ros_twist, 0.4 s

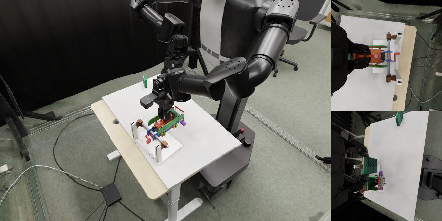R 270 -109 244, 28 4 -96, -12 99 1, 61. L 374 12 152, 3 0 -100, 16 -99 0, 8. Camera 788 645 964, -40 -59 -70, -83 56 0

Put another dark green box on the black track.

right_twist: {linear: {x: 0.035, y: 0.107, z: -0.016}, angular: {x: 0.00, y: -0.01, z: 0.08}}
right_gripper: {position: 0.020}
left_twist: {linear: {x: 0.000, y: 0.000, z: 0.000}, angular: {x: 0.00, y: 0.00, z: 0.00}}
left_gripper: {position: 0.000}
